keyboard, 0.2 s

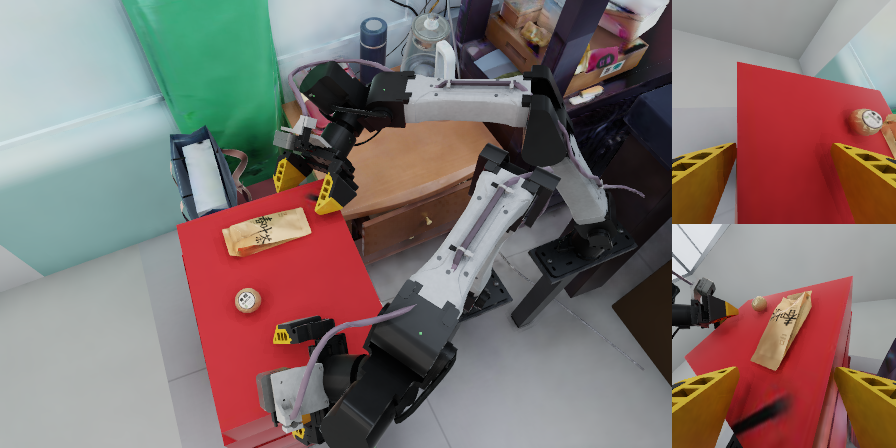R -83 655 436, -52 29 -80, -70 40 59, 94. L -92 661 146, -78 60 15, -15 -42 89, 94. Camera 916, -3 86 51, 100 4 0

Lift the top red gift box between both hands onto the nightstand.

R> d2 r2 w3 i1 j1 L> a3 r8 w9 i1 e2 j2 x1
